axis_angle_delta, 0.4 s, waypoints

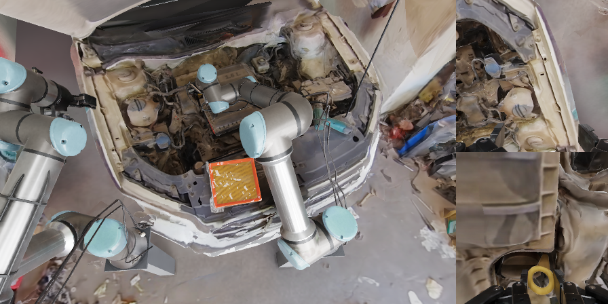R 732 91 104, 51 18 -84, -34 94 0, 34. L 380 456 416, 47 2 -88, -4 100 0, 87. Camera -192 -3 1046, 51 -3 -86, -6 -100 0

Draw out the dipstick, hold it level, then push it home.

right position: 0.1 0.2 -1.0; rotation: 0.63 -0.66 0.40 0.1; gripper: 0.0
left position: 0.0 0.0 0.0; gripper: 8.7
